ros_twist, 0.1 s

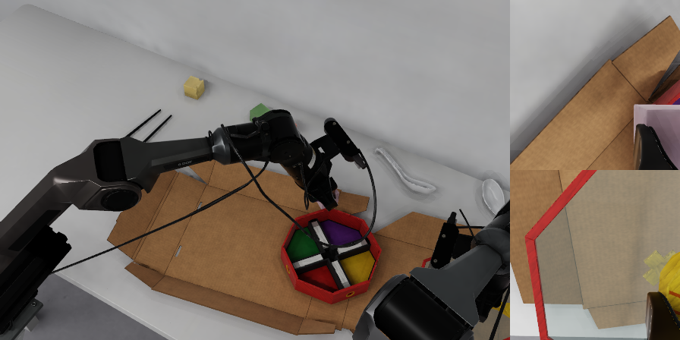R 326 -417 118, 4 -1 -100, 100 5 4, 24. L 413 -121 104, 34 -28 -90, -62 -78 0, 27. Camera -201 -297 984, 54 28 -79, 46 -89 0

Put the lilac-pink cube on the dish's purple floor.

right_twist: {linear: {x: 0.000, y: 0.000, z: 0.000}, angular: {x: 0.00, y: 0.00, z: 0.00}}
right_gripper: {position: 0.010}
left_twist: {linear: {x: -0.033, y: -0.049, z: -0.015}, angular: {x: -0.01, y: 0.05, z: -0.06}}
left_gripper: {position: 0.025}
